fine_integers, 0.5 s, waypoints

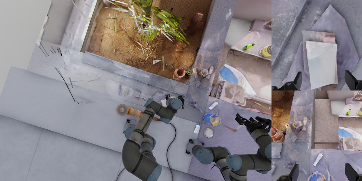R 379 -360 425, 50 1 -87, 2 -100 0, 87. L 327 76 85, 0 0 -100, -87 -50 0, 83. Camera 282 353 1422, 5 2 -100, 30 -95 0
37862,-36036,42503,-30313,-312,-8080,8701,32717,7581,8539,-27164,15780,6,8270

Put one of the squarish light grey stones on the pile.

37862,-36036,42504,-30313,-312,-8080,8760,27550,19225,6616,-30267,8457,42,8297
